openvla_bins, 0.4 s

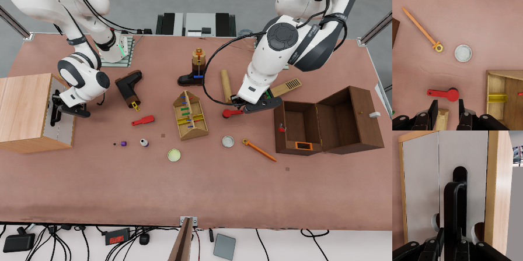R -684 -119 866, -86 27 44, -50 -22 -84, 22. L 196 -105 723, 0 32 95, -97 22 -8, 33. Camera 936, 0 -32 -95

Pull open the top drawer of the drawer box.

147 126 129 128 128 128 0 128 128 128 128 128 128 95
